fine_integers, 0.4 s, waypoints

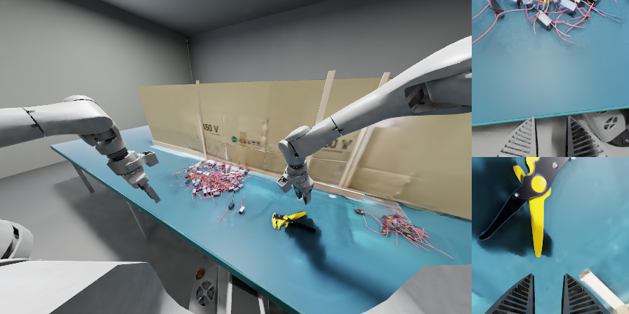R 252 -300 93, 14 -38 -91, 93 36 -1, 35. L 210 401 142, 18 -12 -98, -57 -82 0, 37. Base. Camera -240 26 573, 89 1 -45, 1 -100 0
25201,-30033,9271,15744,22879,-3438,3532,20960,40109,14192,29204,-9216,3177,3683,0,0,0

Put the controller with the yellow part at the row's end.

25289,-43678,9408,19406,20322,-4190,3673,20972,40095,14181,29189,-9234,3156,3732,-29,-16,2
